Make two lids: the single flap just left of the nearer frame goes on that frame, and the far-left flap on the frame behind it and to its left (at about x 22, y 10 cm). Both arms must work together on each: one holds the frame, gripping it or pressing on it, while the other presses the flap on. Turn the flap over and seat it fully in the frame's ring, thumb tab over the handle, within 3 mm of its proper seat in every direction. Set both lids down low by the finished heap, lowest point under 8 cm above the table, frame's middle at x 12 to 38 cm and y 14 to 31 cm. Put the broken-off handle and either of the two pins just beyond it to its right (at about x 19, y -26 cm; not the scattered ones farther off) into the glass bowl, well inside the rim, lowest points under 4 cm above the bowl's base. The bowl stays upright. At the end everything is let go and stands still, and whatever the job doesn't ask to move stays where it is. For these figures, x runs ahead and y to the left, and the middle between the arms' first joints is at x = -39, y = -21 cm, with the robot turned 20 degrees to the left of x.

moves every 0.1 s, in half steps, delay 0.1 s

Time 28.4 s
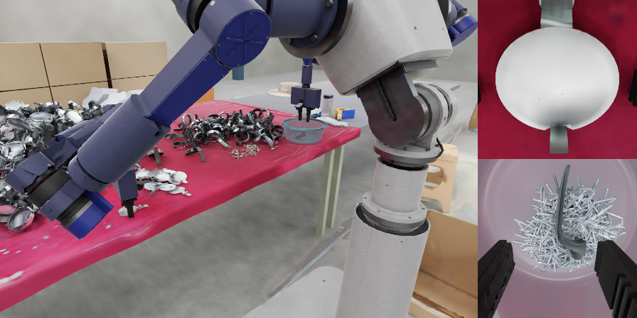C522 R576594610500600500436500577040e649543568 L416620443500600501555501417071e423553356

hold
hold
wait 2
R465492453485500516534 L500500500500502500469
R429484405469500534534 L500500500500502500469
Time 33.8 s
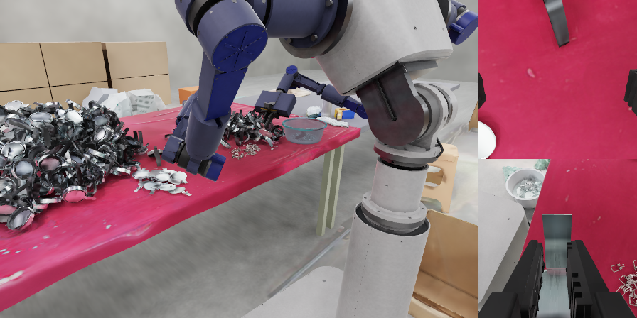C522 R523583539460569440416498555011e625563544 L462589527481588544594502535067e466565418

R525512527522492482490 L478554574550452526500
R505502509506498495490 L481552574549454528500
L492530539526476515500
L504506508504498505500
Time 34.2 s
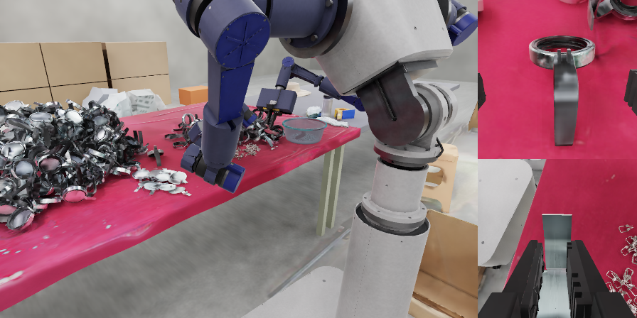C522 R528585544470580449414500550011e624558550 L457600542450564558575499566067e477569415

hold
hold
hold
hold
L489526511500500500471
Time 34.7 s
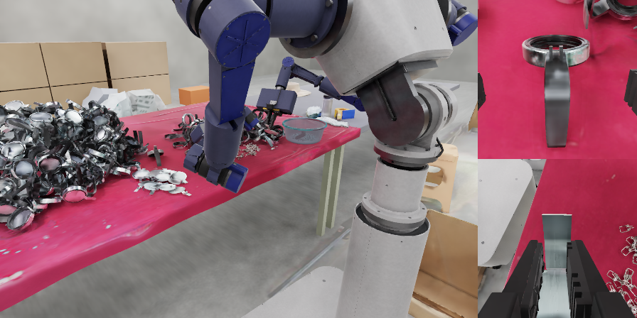C522 R528585544470580449414500550011e624558550 L458600543449563559575499566067e478569416

L479550524502498501471
L477546523502498501484
L481534521500500500495
L490516513
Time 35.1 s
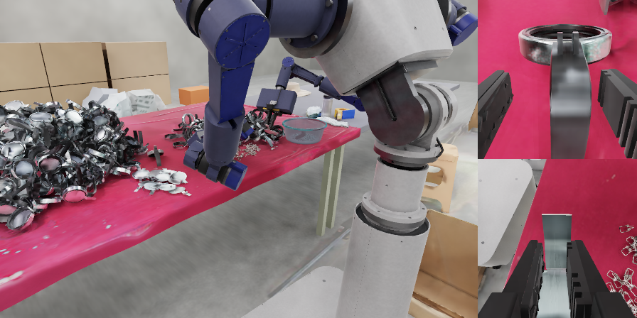C522 R528585544470580449414500550011e624558550 L453609546448563558574500567040e478568418

hold
hold
hold
L502498501501500498462
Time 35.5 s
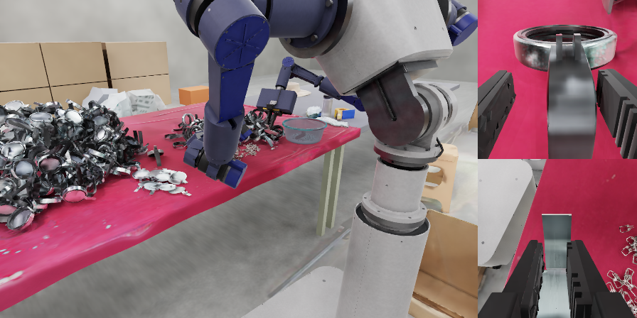C522 R528585544470580449414500550011e624558550 L452610547447562558574500567038e478567419

L500500500500500500462
L501500498500500500475
L501500498500500500483
L514480478500522500483
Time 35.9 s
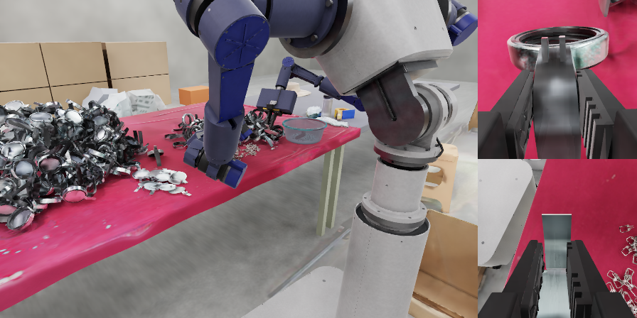C522 R528585544470580449414500550011e623558550 L453610548448562558574500567018e477568417

L530460458500544500483
R459516484 L541482433498562499490
R419534470 L557502423498578499490
R408540465497500500490 L558502421501578498490
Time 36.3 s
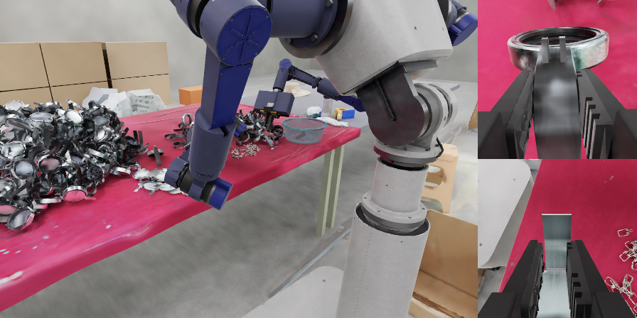C522 R523588542470581449414500550011e620558548 L462604539474562574594500534018e466573401

R408538465 L556500422501578498490
R410536463500502500490 L550500425500576500490
R411538464 L542504426497570500490
R408538465 L535504441498558499490
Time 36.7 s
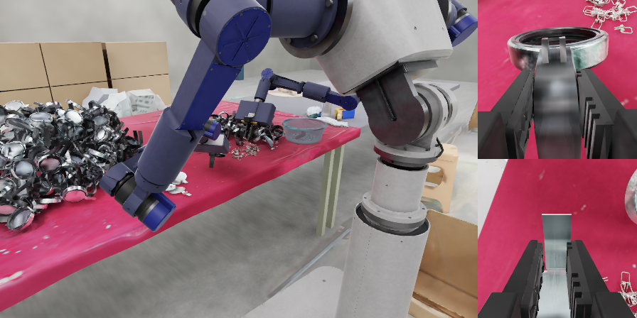C522 R503597535470580448414501551011e605555542 L475605522519562576597500475018e442567383

R412536467 L525506458501546498490
R447522474498502499490 L514524475500524500490
R483508482 L503538492
R499506494 L505526496
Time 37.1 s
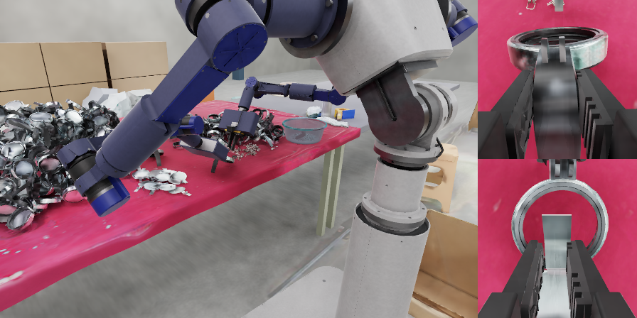C522 R489603529470580448414501552011e593550537 L480608515539562568586500450018e427556382

L504506498
hold
hold
R482490484498500496490
R464484465495498494490
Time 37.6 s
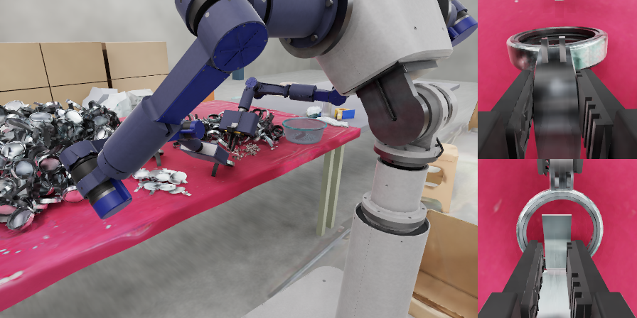C522 R489603528471580448415503552011e592549536 L480610515539562568587500450018e428557381

R463488459495496496490
R473498464495498496490
R486506479
R499512492
